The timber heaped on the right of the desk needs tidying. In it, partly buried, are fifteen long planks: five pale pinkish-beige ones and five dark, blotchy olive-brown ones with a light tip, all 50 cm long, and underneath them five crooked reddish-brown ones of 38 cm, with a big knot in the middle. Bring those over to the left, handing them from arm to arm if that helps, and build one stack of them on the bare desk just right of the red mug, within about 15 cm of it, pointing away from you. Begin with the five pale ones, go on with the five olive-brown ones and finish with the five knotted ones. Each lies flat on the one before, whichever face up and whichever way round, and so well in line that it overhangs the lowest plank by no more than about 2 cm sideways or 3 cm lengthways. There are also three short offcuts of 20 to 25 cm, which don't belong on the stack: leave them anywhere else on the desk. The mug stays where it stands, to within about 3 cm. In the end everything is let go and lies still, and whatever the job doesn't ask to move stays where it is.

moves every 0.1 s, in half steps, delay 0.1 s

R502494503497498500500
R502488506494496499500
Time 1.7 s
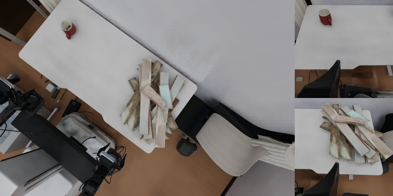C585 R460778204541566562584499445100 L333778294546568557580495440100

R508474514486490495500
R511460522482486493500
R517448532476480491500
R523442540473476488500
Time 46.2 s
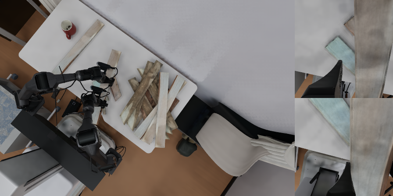C585 R421831271500600498595499470065 L431827305500600498594499467093

R492488513 L502524493
R494488512 L505518496
R494488512 L505512496
R495488514 L502504496
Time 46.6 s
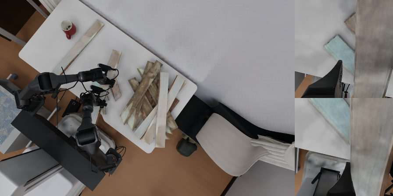C585 R420831271500600497595499468065 L431831304499600498595500468093

R497488512 L500500497
R497490510 L500496497
R499492506 L500496497
R500494503 L500494497
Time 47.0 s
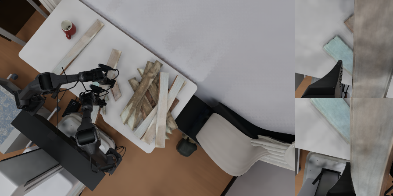C585 R420830272500600498595499468065 L431831304499600498595500468093

R500496503 L500494497
R500496503 L500494497
R500496503 L500496497
L502496499
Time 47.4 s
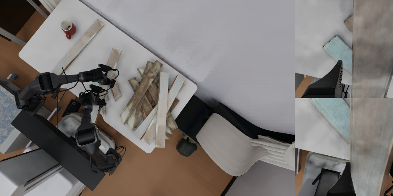C585 R420830272501600498595499468065 L431831304499600498595500468093

L503496500
L503496500
L501496502
L503496500
L503496500
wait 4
L498500501500500500460
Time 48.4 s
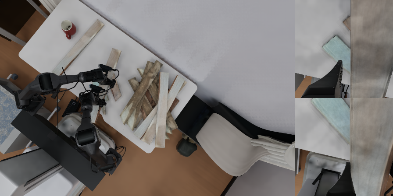C585 R420830272501600498595499468065 L431831304499600498595500467093

L498500501500500500460
L500500500500500500460
L500498500500500500460
L500498500502500499460
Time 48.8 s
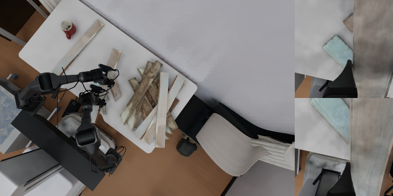C585 R420830272501600498594498467065 L431831304499600498595500467065

L500500500502500499460
hold
hold
hold
hold
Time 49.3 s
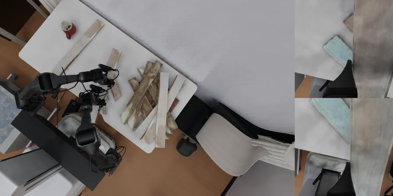C585 R420830272501600498594498467065 L431831304499600498595500468065

R502500499500498500536
R502500499500500500536
R502502499500500500530
R500506497500502500510 L502498503
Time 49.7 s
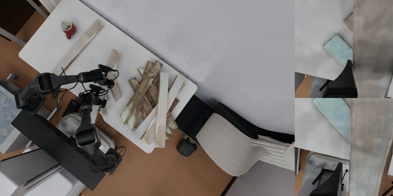C585 R419829272501600499595499468099 L430831303498600498594501467065

R502506496 L504498505
R502506496 L502498506
R502506496 L504498505
R505492494 L502498506
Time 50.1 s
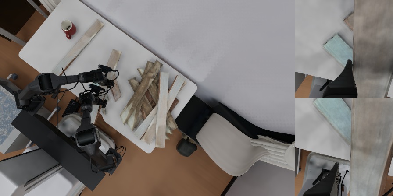C585 R419829273500600499595499468099 L430831303498600498594501467065

R508480491 L502498506
R530466483497498500500 L487504522500502500490
R552458473 L474510539
R594472455496494498500 L450522570500508500490
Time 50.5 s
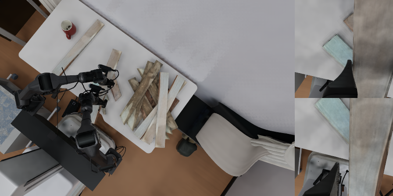C585 R422824272500600501595500469099 L430832305499600498594501467065

R618490444496492498500 L431528594501512502490
R636506438496490498500 L418534614503516500490
R641514441499488498500 L413536621503518500490
R642514443500486500500 L411536625502520499490
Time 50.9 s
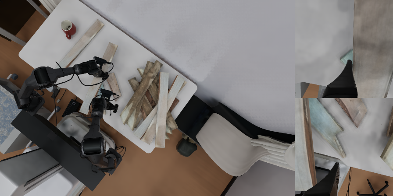C585 R443824262501600498596498472099 L417837322498600498592501461065

R644514445501486502500 L411534625502520499490
R642514443501486502500 L410534623502522499490
R642514443501488502500 L409538621501520502490
R640514443501488502500 L405546617501520502490
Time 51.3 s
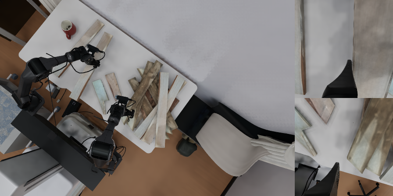C585 R468826253500600498598499479099 L404841343500600499588500452065

R640514443500488500500 L407548615500520503490
R638516441500486500500 L409546619501522502490
R641518441500486500500 L411542622500520500490
R645516446501488502500 L419538606500518500490
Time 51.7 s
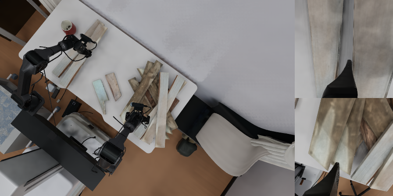C585 R491828242500600498599500485099 L389848364500600500583500444065

R646514448501488502500 L429534588498516501490
R634514449501488502500 L451526552497512502490
R620514450500488503500 L471520524494508502490
R588512461498492504500 L490514503494506502490
